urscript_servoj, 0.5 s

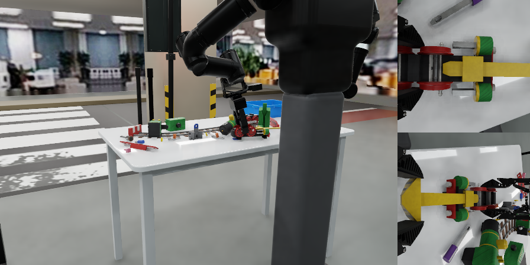R joints 108 -120 -30 -91 -46 -42 1, 273 -172 53, 27 82 -51, 95 -31 0, 60. L joints -48 33 -84 -108 -8 53 -59, 335 20 40, -9 -25 -96, -95 30 1, 54. Camera -729 828 344, 86 -46 -23, -47 -88 0
servoj([1.8846, -2.0963, -0.5262, -1.5917, -0.7978, -0.7356, 0.0252]) # right
rq_move(101) # right
servoj([-0.8442, 0.5694, -1.4729, -1.8797, -0.1311, 0.9192, -1.0350]) # left
rq_move(116) # left

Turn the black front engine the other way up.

servoj([1.8791, -2.1286, -0.5402, -1.6187, -0.8097, -0.7050, 0.0007]) # right
rq_move(208) # right
rq_move(223) # left
